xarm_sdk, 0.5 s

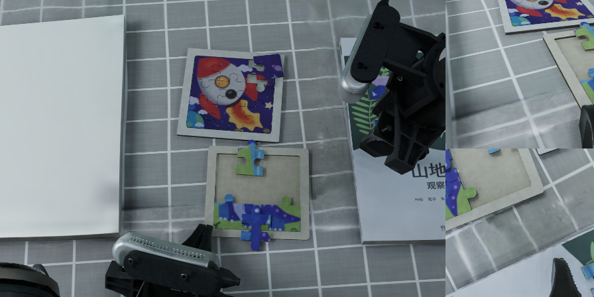R 313 -126 54, 12 35 -93, 92 -40 -3, 34. L 210 50 14, 88 -23 -42, -26 -97 -1, 0. Camera -25 19 711, 43 2 -90, 1 -100 -2
right.set_servo_cartesian([312.9, -126.2, 54.1, -178.1, -21.4, 65.8])
right.set_gripper_position(291)
left.set_servo_cartesian([210.1, 50.0, 13.7, -178.3, -65.1, -16.5])
left.set_gripper_position(0)

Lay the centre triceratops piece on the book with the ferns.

right.set_servo_cartesian([286.1, -68.8, 57.0, -177.4, -20.6, 41.0])
right.set_gripper_position(301)
left.set_servo_cartesian([210.0, 50.0, 13.7, -178.5, -65.1, -16.3])
